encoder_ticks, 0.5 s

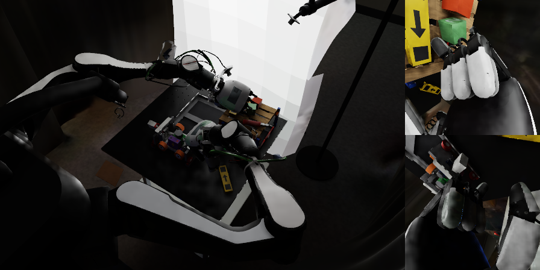R joints -13 -44 45 -133 36 43, 322 -144 90, -39 -1 -92, -38 -91 17, 39, tips 36 103 71, 37 40 76, 23 74 6, 39 72 -7, 54 70 -19. L joints 9 -105 108 117 -37 -3, 558 -113 109, 0 -1 -100, 5 -100 1, 38, tips 35 -105 75, 36 -41 78, 19 -74 13, 34 -73 -1, 49 -73 -14. Camera -164 -429 899, 55 34 -77, 53 -85 0
1895,1553,2561,532,2460,2534,39,36,103,71,37,40,76,23,74,6,39,72,-7,54,70,-19,2149,852,3280,3379,1624,2014,38,35,-105,75,36,-41,78,19,-74,13,34,-73,-1,49,-73,-14

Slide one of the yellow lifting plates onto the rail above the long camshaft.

1895,1553,2561,532,2460,2534,45,36,102,71,37,40,76,23,74,6,39,72,-7,54,70,-19,2149,849,3283,3383,1626,2011,0,36,-99,73,36,-48,76,19,-74,13,34,-73,-1,48,-73,-14
